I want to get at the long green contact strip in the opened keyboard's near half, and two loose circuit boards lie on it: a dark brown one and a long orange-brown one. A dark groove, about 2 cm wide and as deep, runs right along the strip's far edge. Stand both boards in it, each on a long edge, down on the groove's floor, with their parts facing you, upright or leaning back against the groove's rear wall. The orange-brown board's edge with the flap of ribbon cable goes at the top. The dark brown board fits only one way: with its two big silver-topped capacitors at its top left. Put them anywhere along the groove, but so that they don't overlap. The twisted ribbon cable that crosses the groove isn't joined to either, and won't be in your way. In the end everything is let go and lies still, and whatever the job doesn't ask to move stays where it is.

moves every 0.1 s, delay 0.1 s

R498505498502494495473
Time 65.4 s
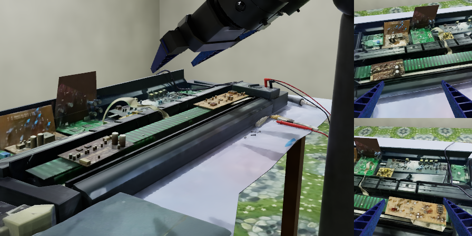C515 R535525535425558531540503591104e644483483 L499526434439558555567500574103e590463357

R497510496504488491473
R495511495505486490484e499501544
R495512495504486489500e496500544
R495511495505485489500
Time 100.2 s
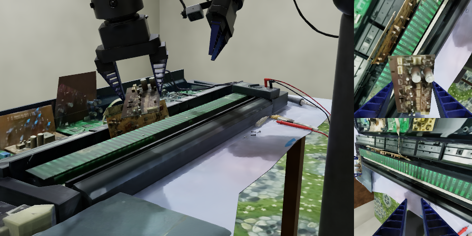C515 R522532518465579450530560575026e604474536 L486543451523594524597475502069e495460379

R493496491500497501500 L505499524505484491490
R492496491501497500500 L506499523504484490490
R493496491 L507499523504484490490
R492496491501498501500 L507499524505484490490e510515506
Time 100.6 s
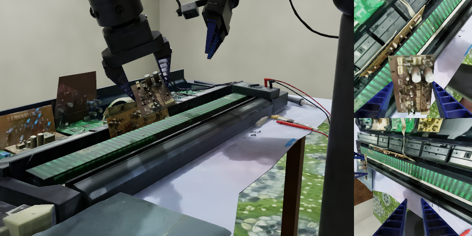C515 R519530515466580450527559576026e601474535 L489543461530589536590461522069e497464382

R493497491501498501500 L508500523505484490490e511515505
R492496491501497501500 L507500523504484490490
R492496491 L507499523504484490490
R492497491500498500500 L507499524505484490490
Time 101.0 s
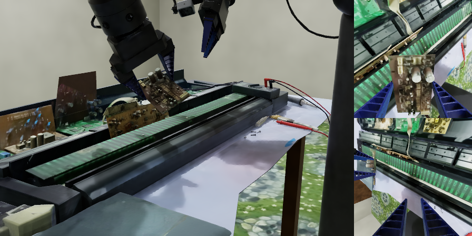C515 R517529512467580450524559577026e599474535 L492543470532581549576447538069e500469384

R493499491500498500500 L507499523505484490490
R493499492501498500500 L507499523505484490490
R494500492 L507499523504485490490
R493499491501498500500 L507500523504485489490
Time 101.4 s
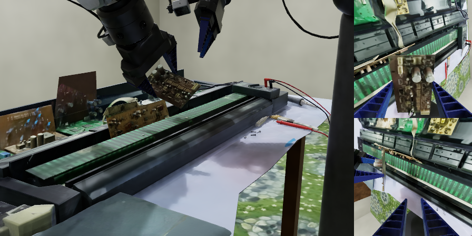C515 R515529509468580449523558578026e596474534 L495543479531574560559436548069e504474385

R493500491 L507499524505484490490
R492500491500498501500 L507500523505484490490
R495500495 L505499513503491494490
R496500496 L503499511502492495490
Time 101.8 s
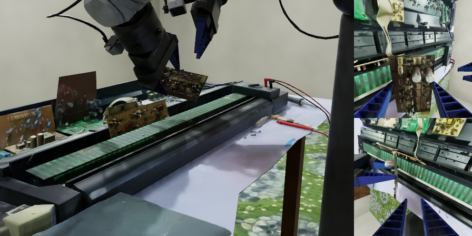C515 R513530506469580449521558579026e594474533 L498543488528566570539426555069e509478386

R495501495501499500500 L502498514503490494490
R495501494 L505498515503491494490
R496500496 L502499508502494497490
R497500497 L501499507502495498490e509506502
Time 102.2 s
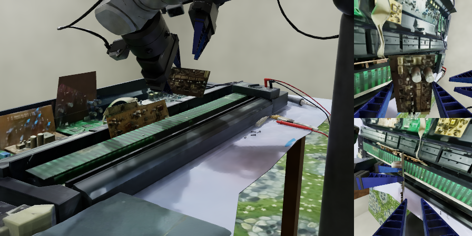C515 R512530505470581449521557579026e592475532 L500543493524561575526421556069e513481387

R497500497 L501499507501495497490
R497500497 L502498508502495497490
R497500497 L500498506502496498490
R497500497500499500500 L501499505501496497490
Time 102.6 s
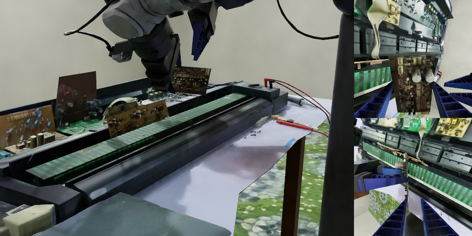C515 R511530504470581449521557579026e592475532 L501543496521559578520419556069e516483388

R497500498 L500499506501496498490
R497499498 L501500506501496498490
R498499497 L501499505501497498490
R498499498 L500499502
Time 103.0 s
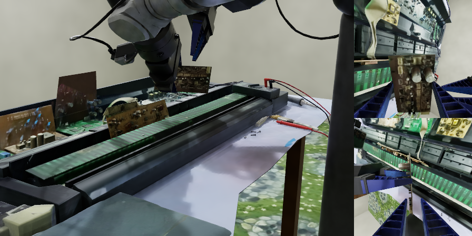C515 R510531503470581449520557579026e591475531 L502542498519557580513418556069e517484388

R499500499
R499499499
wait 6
R497506496
R495510494499499501500
R496511494
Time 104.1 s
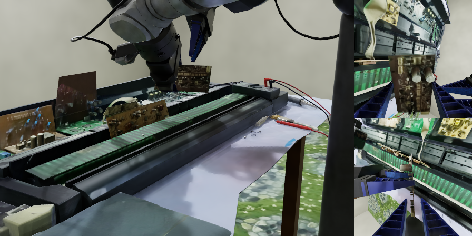C515 R509532502470581449519558580026e590475531 L501542498519557580513418556069e518484388

R497509496
R497507496
R498506497
R498506497499501500500
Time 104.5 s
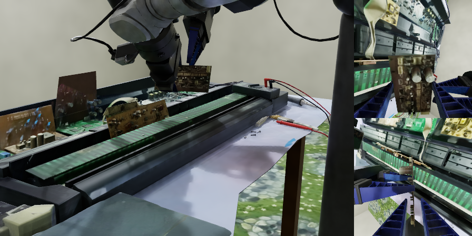C515 R508535500470580448519558579026e589476529 L501542498519557580513418556069e518484388

R498506497
R499507497
R499505498
R500503499
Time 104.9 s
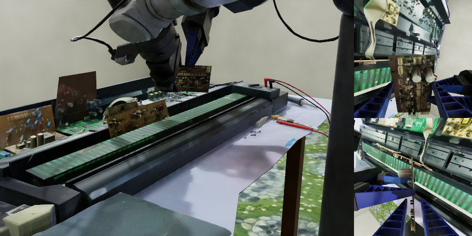C515 R507537499469580448519559578026e588476528 L501542498519557580513418556069e518484388

hold
hold
hold
R500501501500500500474
R500501501500500500474
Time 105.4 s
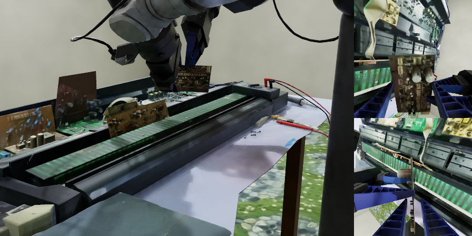C515 R507537499469580448519559578020e588476528 L501542498519557580513418556069e518484388

R500500500500500500486
R500500500500500500495
R500500500500500500495
R500500500500500500495
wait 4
L500500500500500500517
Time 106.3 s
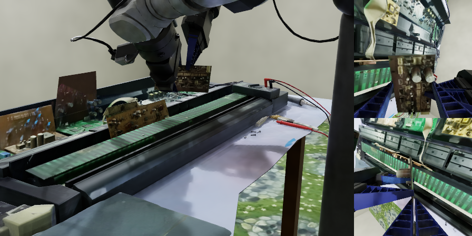C515 R507538499470580448519559579006e588476528 L501542498519557580513418556069e518484388

L500500500500500500517
L500500500500500500513
hold
hold
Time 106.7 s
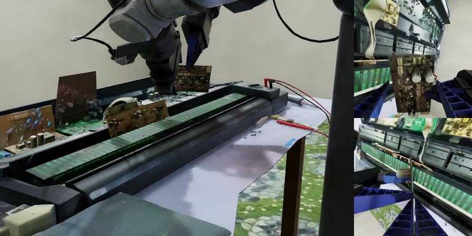C515 R507538499470580448519559579006e588476528 L501542498519557580513418556084e517484387

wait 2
L496494489
L492489477
R501500504503493501495 L490490474
R502500508507486503495 L492492478
